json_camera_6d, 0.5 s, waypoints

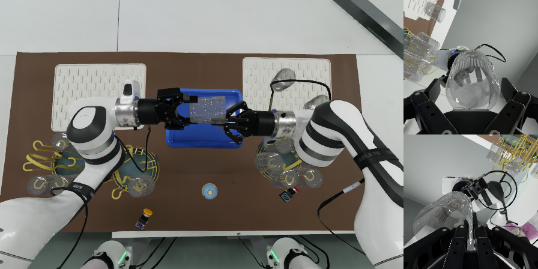R 39 -37 562, -100 -4 -4, -5 95 31, 8. L -10 -68 550, 100 -2 2, 1 -56 -83, 88. Camera 856, 2 -12 -99
{"right": {"position": [0.039, -0.037, 0.562], "rotation": [-0.030, -0.316, 0.948, -0.051, 0.948, 0.314], "gripper": 0.008}, "left": {"position": [-0.010, -0.068, 0.550], "rotation": [-0.031, -0.828, 0.560, 0.006, -0.561, -0.828], "gripper": 0.088}}

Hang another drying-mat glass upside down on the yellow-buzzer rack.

{"right": {"position": [0.039, -0.038, 0.563], "rotation": [-0.028, -0.316, 0.948, -0.058, 0.948, 0.314], "gripper": 0.000}, "left": {"position": [-0.010, -0.068, 0.549], "rotation": [-0.030, -0.824, 0.566, 0.007, -0.567, -0.824], "gripper": 0.047}}
